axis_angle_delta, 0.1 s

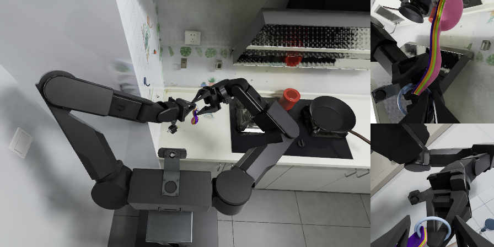R 322 -76 541, -65 76 5, 50 38 78, 52. L 336 -61 532, 50 -77 -39, 70 63 -34, 6. Camera -185 -45 1271, 51 1 -86, 5 -100 1

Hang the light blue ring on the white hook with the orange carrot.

right position: 0.0 0.0 0.0; rotation: -0.37 0.00 -0.93 0.1; gripper: 4.8
left position: 0.0 0.0 0.0; rotation: -0.87 0.12 0.48 0.1; gripper: 0.0
